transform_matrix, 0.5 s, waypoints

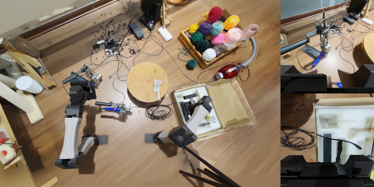R 188 -485 122, 13 5 -99, 24 -97 -2, 51. L 334 250 230, 74 0 -67, 1 -100 1, 73. Camera 107 -33 1079, 25 -8 -97, -2 -100 8
right matrix: 0.962 0.241 0.130 0.188 0.237 -0.970 0.051 -0.485 0.138 -0.018 -0.990 0.122; gripper: 0.051
left matrix: 0.673 0.012 0.739 0.334 0.013 -1.000 0.004 0.250 0.739 0.007 -0.673 0.230; gripper: 0.073

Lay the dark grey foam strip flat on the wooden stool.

right matrix: 0.962 0.245 0.122 0.192 0.242 -0.969 0.045 -0.489 0.129 -0.013 -0.991 0.086; gripper: 0.050
left matrix: 0.674 0.012 0.738 0.334 0.013 -1.000 0.004 0.250 0.738 0.007 -0.674 0.230
